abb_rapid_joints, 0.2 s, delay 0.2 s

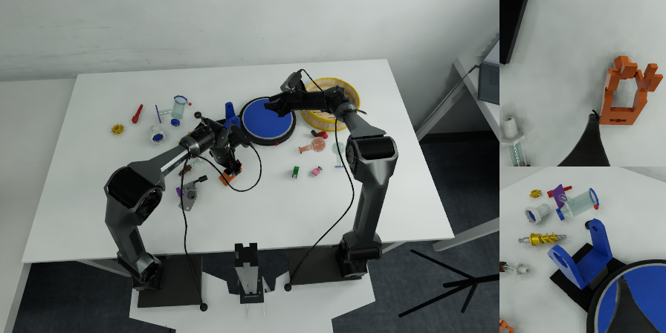R joints 1 119 -87 76 55 -92, 490 -99 162, 38 81 -45, 83 -51 -22, 31. L joints -37 107 -79 -2 59 19, 302 52 83, 7 -10 -99, -83 -56 0, 56. Camera -144 -4 924, 46 -1 -89, -6 -100 -1
T_ROB_R: MoveAbsJ [1.5,119.3,-87.5,76.4,54.6,-92.1], vmax, fine, tool0;
T_ROB_R: g_MoveTo 31.3;
T_ROB_L: MoveAbsJ [-37.3,106.6,-78.7,-2.3,58.7,18.6], vmax, fine, tool0;
T_ROB_L: g_MoveTo 56.0;

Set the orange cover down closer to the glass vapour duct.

T_ROB_R: MoveAbsJ [1.5,119.5,-87.6,76.7,54.7,-92.5], vmax, fine, tool0;
T_ROB_R: g_MoveTo 32.2;
T_ROB_L: MoveAbsJ [-37.7,107.0,-78.3,-1.9,57.9,18.4], vmax, fine, tool0;
T_ROB_L: g_MoveTo 56.4;
